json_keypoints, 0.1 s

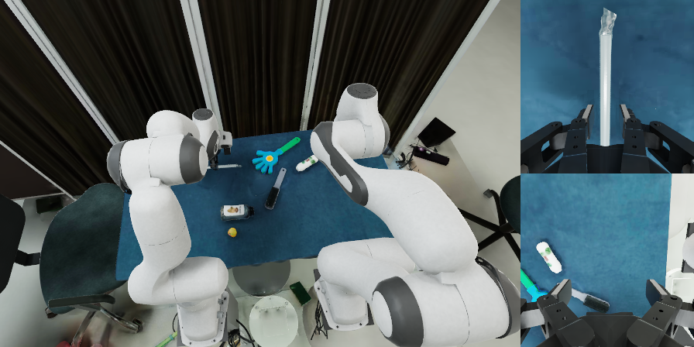R 327 -249 310, -1 -1 -100, -100 0 1, 85. L 549 187 38, 1 1 -100, -100 1 -1, 30. Camera -176 36 1155, 50 -3 -86, -10 -100 -2
{"right": {"points": [327.6, -248.0, 430.0, 379.1, -248.9, 309.6, 274.2, -249.3, 310.5]}, "left": {"points": [547.9, 185.2, 157.9, 523.8, 187.1, 37.8, 573.4, 186.8, 38.1]}}

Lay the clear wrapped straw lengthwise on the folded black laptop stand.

{"left": {"points": [549.9, 186.5, 143.3, 524.9, 186.7, 23.4, 574.5, 185.5, 23.3]}}
